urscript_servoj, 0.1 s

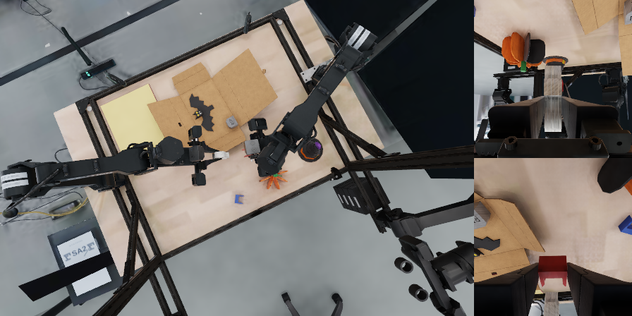R joints 29 100 81 -48 20 39, -143 -74 157, 12 48 -87, -97 24 0, 28. L joints -11 83 51 2 7 4, -110 36 189, -30 -81 -50, 94 -34 -1, 18. Camera -201 4 871, 8 -3 -100, -43 -90 -1
servoj([0.5099, 1.7434, 1.4169, -0.8375, 0.3519, 0.6765]) # right
rq_move(167) # right
servoj([-0.1945, 1.4570, 0.8893, 0.0417, 0.1286, 0.0750]) # left
rq_move(196) # left

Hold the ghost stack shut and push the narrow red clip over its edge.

servoj([0.5093, 1.7651, 1.4588, -0.8656, 0.3613, 0.6991]) # right
rq_move(255) # right
rq_move(255) # left
